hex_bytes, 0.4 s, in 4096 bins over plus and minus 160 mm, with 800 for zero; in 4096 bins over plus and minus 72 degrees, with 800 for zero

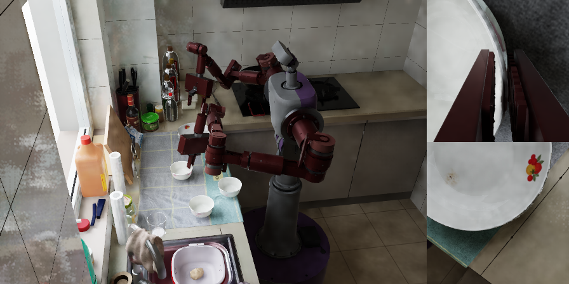R -93 1108 1962, -14 96 -24, -71 7 70, 92. L -111 1230 1599, -24 95 -18, 77 30 56, 6. Camera 1278, 0 56 83, 100 0 0

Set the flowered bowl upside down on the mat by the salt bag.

BE96437DE9817FCA510007CB6485107488AF799FFF
